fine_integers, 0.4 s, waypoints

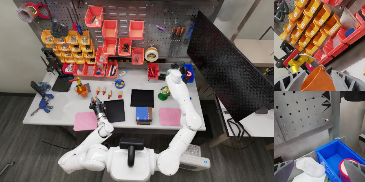R 756 -356 281, 82 -38 -42, -46 -88 -11, 66. L 472 362 145, 87 48 13, 41 -55 -73, 34. Camera -113 -34 1198, 54 3 -84, 7 -100 1
75569,-35607,28085,24194,-6886,15873,6610,47153,36223,14451,-15974,2566,-14596,3366

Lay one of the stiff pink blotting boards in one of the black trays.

75567,-35624,28066,24197,-6874,15879,6582,33458,45919,13151,-14159,995,-11522,3500
